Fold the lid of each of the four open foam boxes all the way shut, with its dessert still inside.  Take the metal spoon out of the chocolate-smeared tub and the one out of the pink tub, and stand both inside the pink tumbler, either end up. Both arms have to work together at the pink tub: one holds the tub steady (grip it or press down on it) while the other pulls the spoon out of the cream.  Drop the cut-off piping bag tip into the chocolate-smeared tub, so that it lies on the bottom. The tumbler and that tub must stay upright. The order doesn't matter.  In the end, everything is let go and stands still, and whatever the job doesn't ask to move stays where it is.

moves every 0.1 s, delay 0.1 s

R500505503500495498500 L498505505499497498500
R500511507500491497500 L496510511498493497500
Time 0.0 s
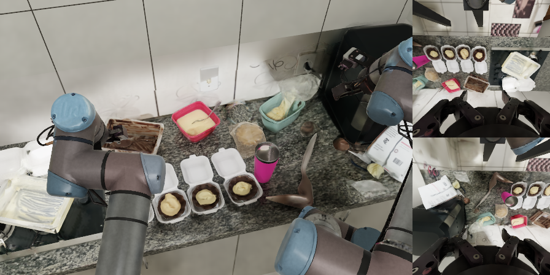C551 R606696454489587548403501476088 L432698410491589545403502476087

R500526516499478492486 L490524527494484492500
R499540525499466488486 L486537541491476488500
R499555535498453483472 L480550556488467483491
R499566542498443479472 L477560566486460480491
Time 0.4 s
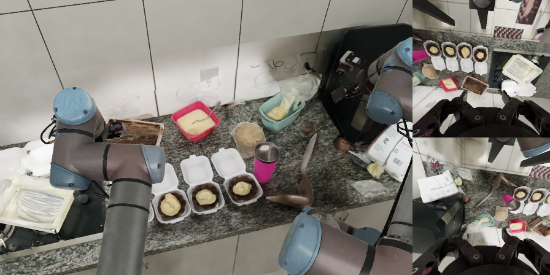C551 R606703458486588545410507457078 L429705417491592539408507463087

R500573546498436477469 L474567573484456477487
R500578548497433476473 L472571577483454476487
R500580549497431475469 L472573579483453476491
R500581550497430475474 L471574580483452475491
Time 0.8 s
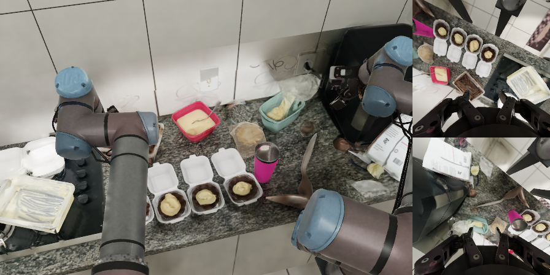C551 R606717468482592536440519422055 L424718432496596526426515435077

R500582550497430475469 L471574581483452475491
R500581551497430475473 L471574581482451475491
R500581551498429475469 L471574581482451475491
R500581551497429475473 L471575581482451475491
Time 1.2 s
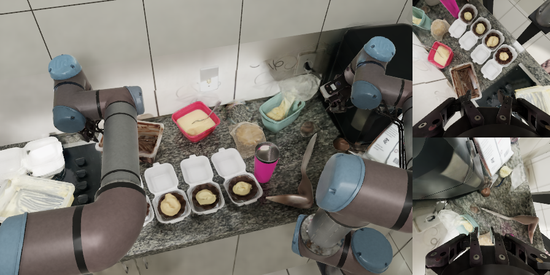C551 R607737480485596523498523403029 L418735451509599513461515409068

R501580548498438478476 L476578579483455477492
R501579546498446481480 L480580577484458479493
R501579541499463487489 L489582569488470485500
R501580538499476492494 L498582561492480490500
